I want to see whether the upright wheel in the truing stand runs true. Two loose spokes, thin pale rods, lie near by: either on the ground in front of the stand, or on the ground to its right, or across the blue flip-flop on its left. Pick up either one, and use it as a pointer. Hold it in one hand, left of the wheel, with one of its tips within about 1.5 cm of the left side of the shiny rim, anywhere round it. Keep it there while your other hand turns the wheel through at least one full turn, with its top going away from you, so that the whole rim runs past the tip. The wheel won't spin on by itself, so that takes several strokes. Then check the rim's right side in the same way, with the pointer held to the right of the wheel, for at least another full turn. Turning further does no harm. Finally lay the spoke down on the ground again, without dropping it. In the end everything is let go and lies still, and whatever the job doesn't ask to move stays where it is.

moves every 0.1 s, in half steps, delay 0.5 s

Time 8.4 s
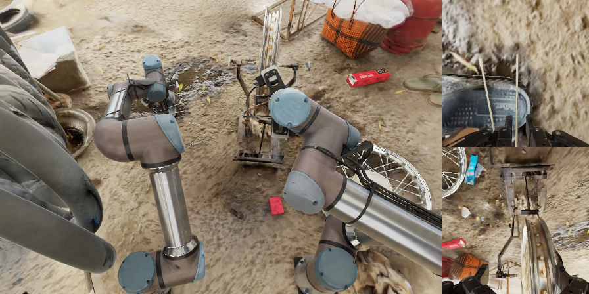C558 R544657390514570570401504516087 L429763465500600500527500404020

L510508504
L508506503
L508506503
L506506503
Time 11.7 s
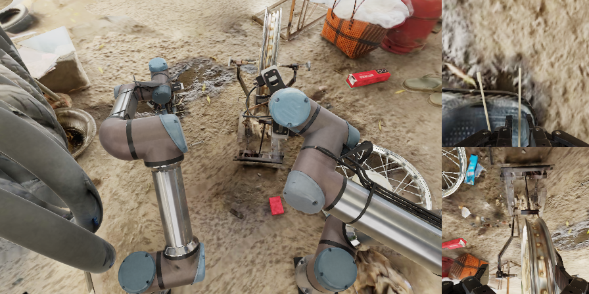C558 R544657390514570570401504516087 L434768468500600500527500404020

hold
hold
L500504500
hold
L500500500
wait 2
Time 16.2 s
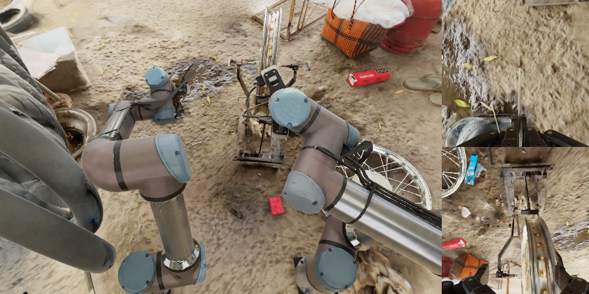C558 R544657390514570570401504516087 L450738455510591540510539408005

L516492501506504499495
L532484503514506498495
L554472503523510498495
L577458500533514497495
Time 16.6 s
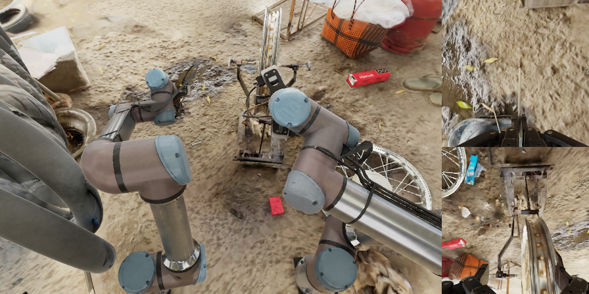C558 R544657390514570570401504516087 L451737455510591541509540409005

L598444493541516496495
L618430484549520496495
L632418472556524495495
L645406456560526493495
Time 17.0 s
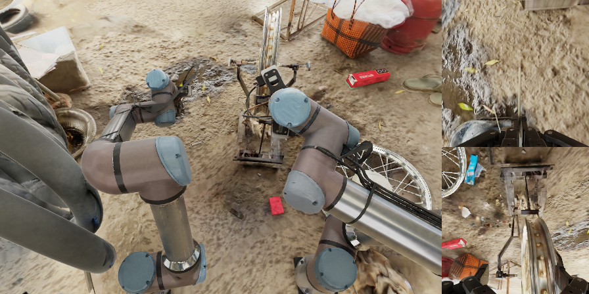C558 R544657390514570570401504516087 L453736455511589544508543410005

L651396439564530492495
L655388419566532492495
L653384403566532490495
L648384386564532490495
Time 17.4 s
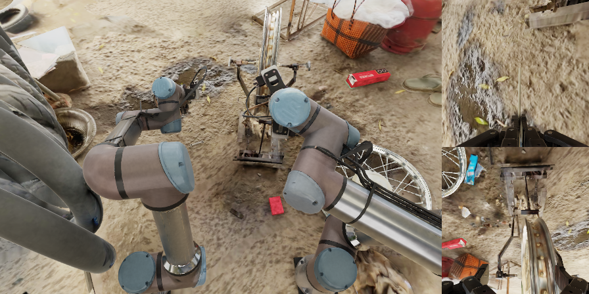C558 R544657390514570570401504516087 L465729454516580558502558419005

L639386376562532490495
L626392370558530491495
L612402372552528492495
L592416379546524493495
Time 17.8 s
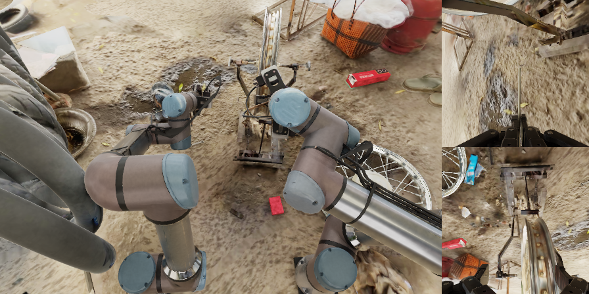C558 R544657390514570570401504516087 L483717447526561574496578437005

L573432396537520494495
L551450421527514496495
L533468448517510497495
L519482471510506500495
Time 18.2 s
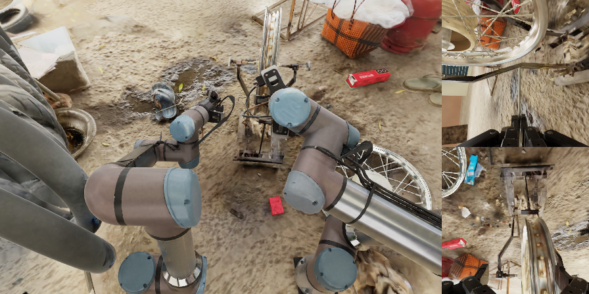C558 R544657390514570570401504516087 L500703432539540583492591460005

L510492485
L505496493
hold
hold
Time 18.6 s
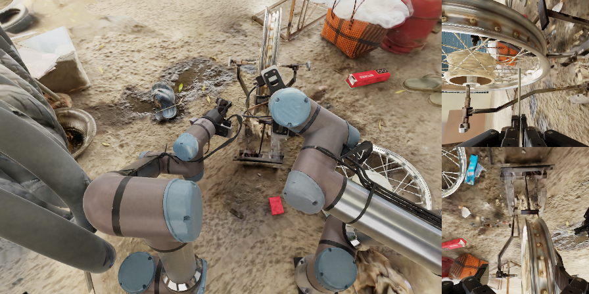C558 R544657390514570570401504516087 L508695421546526585492596474005

hold
R495508505
R480532523
R464566547
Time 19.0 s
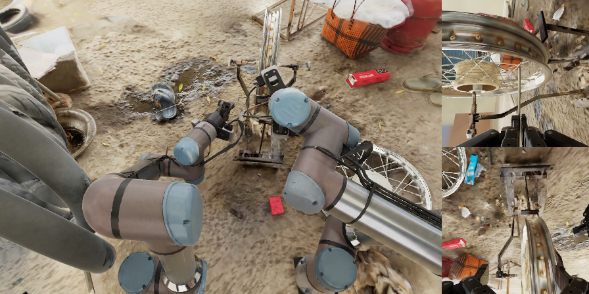C558 R544657390514570570401504516087 L509694419547524585491597477005

R452602569
R450626583500498500500
R456632584
R468614572
R480580549
R489550531
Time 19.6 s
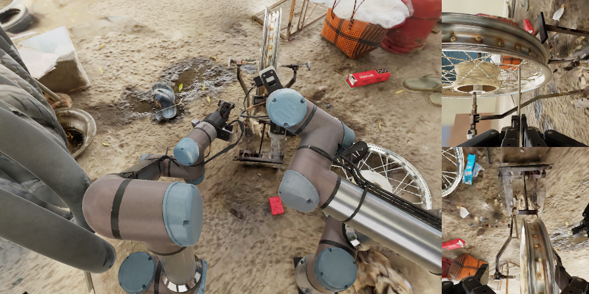C558 R541662394514570570401504516087 L509694419547524585491597477005

R496528515
R499514508
R499508504
R500504502
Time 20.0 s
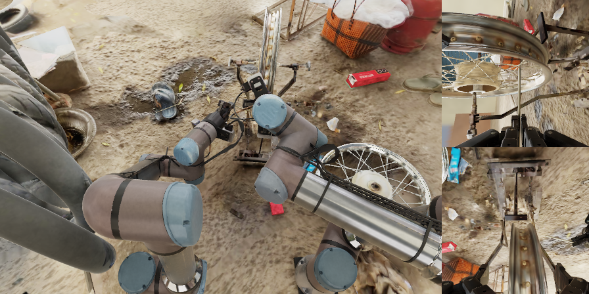C558 R536676403514570571401504515087 L509694419547524585491597477005

hold
hold
hold
L506498501
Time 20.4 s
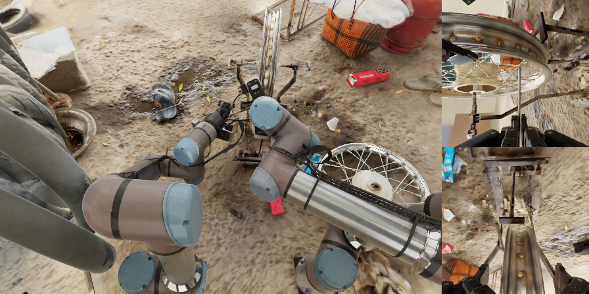C558 R536679405513570571401504515087 L509694419547524585491597477005

L516492501
L522490500
L520492499
L514494498
L508496499
L504498499
hold
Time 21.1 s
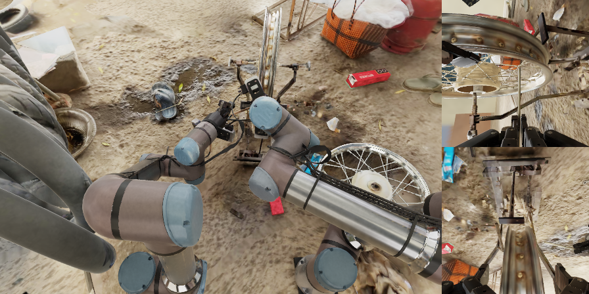C558 R536679405513570571401504515087 L510694419547524585491597477005

hold
hold
R512502498
R525504498
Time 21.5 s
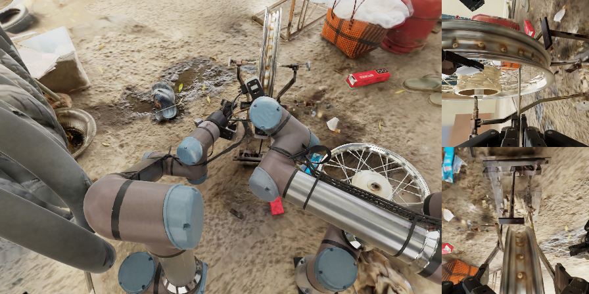C558 R536679405513570570401504515087 L512693419547525585491597477005

R529504497
R528492504
R524480514
R518474517
R512470516
R506456515502500498500
R502444512504500499500
